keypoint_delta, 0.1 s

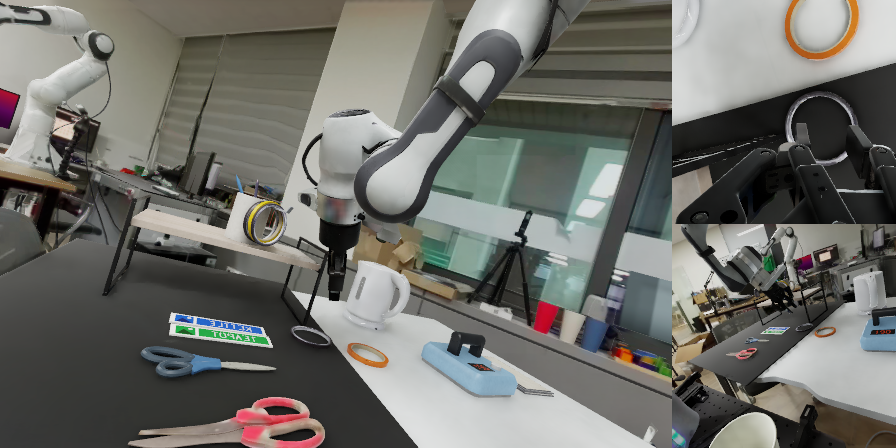R 38 129 671, 20 86 46, 13 44 -89, 34. Camera 264, 0 0 100, 95 -30 0

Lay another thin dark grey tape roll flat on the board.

R488485484478488518467502514
